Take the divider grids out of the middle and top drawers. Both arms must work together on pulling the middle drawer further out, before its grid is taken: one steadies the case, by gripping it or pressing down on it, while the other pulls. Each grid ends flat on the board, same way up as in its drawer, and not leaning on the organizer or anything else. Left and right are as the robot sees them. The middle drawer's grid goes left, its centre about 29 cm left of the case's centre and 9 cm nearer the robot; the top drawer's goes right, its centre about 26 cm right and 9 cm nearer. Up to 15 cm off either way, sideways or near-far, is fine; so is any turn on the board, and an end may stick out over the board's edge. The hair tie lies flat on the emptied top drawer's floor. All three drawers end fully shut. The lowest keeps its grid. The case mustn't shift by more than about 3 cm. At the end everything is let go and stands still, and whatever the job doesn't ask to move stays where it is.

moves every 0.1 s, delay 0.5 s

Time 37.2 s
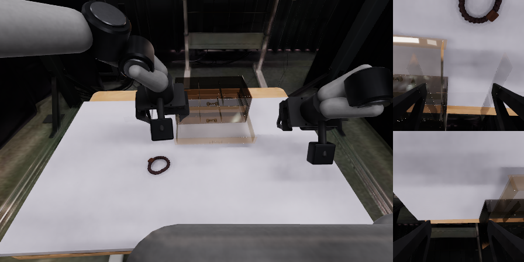C547 R559590340498587549400499498060e622544255 L478590343497597524401500487072e425509271

R464509486 L461506505503497501500
R478508490 L475504501
R478509491 L477509502500498500500
R471508490 L475514504501499500500
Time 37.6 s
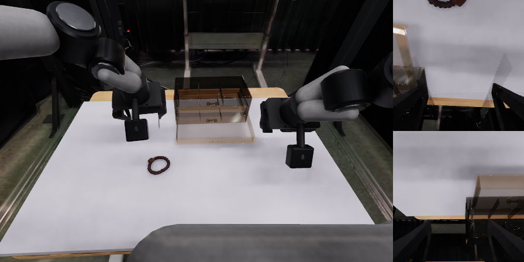C547 R546588337498586552400500498060e619539261 L464589346495595530401500484072e422508265

R463509487 L467518506502497501500
R478508491 L478511502
R480514496 L489518500
R478516500 L495525502
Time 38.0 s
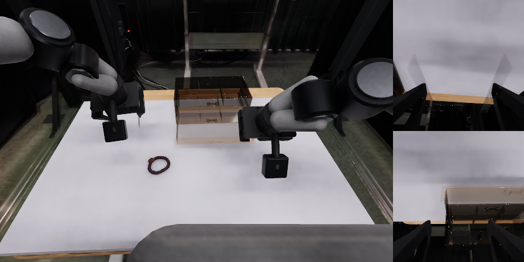C547 R535591333498586551400499497060e616537269 L452591348493594534402500480072e420509261

R475518498e475480530 L494530501
R482513500e477477523 L499524500
R486509502 L500516502
R488510500 L499513502
